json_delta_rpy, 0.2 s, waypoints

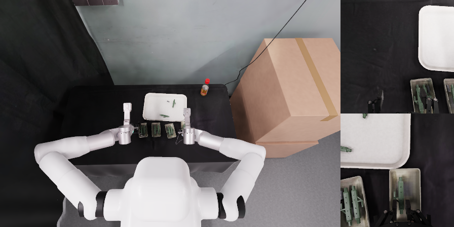R 445 -130 28, 45 0 -89, 1 -100 0, 16. L 461 206 93, 58 5 -81, 8 -100 0, 70. Camera -4 -22 1184, 45 -1 -90, 1 -100 1

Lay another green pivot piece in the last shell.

{"right": {"position": {"x": 14.0, "y": 4.9, "z": 22.3}, "rotation": {"roll": 0.0, "pitch": -0.5, "yaw": -1.0}, "grip": 0.31}, "left": {"position": {"x": 0.0, "y": 0.1, "z": 0.0}, "grip": 1.00}}
